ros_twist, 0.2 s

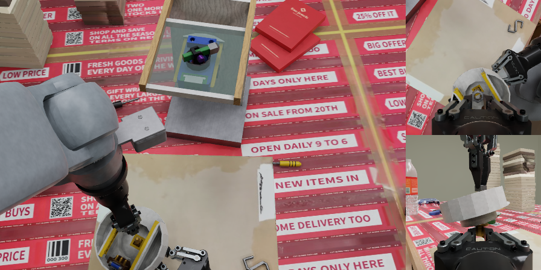R 370 106 64, 60 80 -4, 80 -60 -1, 15. L 379 112 149, -6 -8 -100, -92 -39 8, 21. Camera 126 24 840, 51 -6 -86, -11 -99 0

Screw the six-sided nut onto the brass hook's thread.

right_twist: {linear: {x: -0.005, y: 0.004, z: -0.002}, angular: {x: 0.14, y: 0.22, z: -0.04}}
right_gripper: {position: 0.000}
left_twist: {linear: {x: 0.000, y: 0.000, z: 0.000}, angular: {x: 0.00, y: 0.00, z: 0.00}}
left_gripper: {position: 0.005}
